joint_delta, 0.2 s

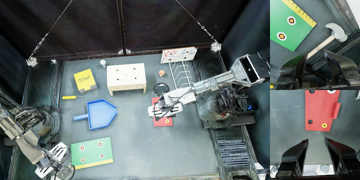R joints 5 -4 31 1 62 92, -38 -167 103, -1 -1 -100, 7 -100 1, 40. L joints -56 -11 49 -1 52 -15, -187 344 62, -1 1 -100, -76 65 2, 39. Camera -287 -20 983, 42 -2 -91, -9 -100 -2

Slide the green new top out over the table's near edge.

R500500500500500500501 L534488508501504417501
